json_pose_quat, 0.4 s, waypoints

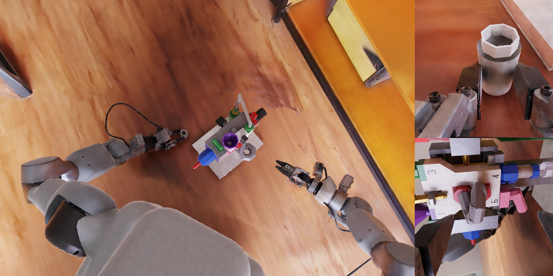R 385 -136 210, 10 98 -17, -2 -17 -99, 75. L 361 235 22, 68 -57 -46, -64 -77 1, 24. Camera 122 3 1427, 19 10 -98, 46 -89 0
{"right": {"position": [0.385, -0.136, 0.210], "rotation": [0.642, -0.765, 0.040, -0.033], "gripper": 0.075}, "left": {"position": [0.361, 0.235, 0.022], "rotation": [0.180, 0.805, -0.289, 0.486], "gripper": 0.024}}

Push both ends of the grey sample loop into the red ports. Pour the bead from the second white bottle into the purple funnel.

{"right": {"rotation": [0.643, -0.764, 0.040, -0.033]}, "left": {"position": [0.359, 0.235, 0.020], "rotation": [0.180, 0.806, -0.290, 0.483], "gripper": 0.045}}
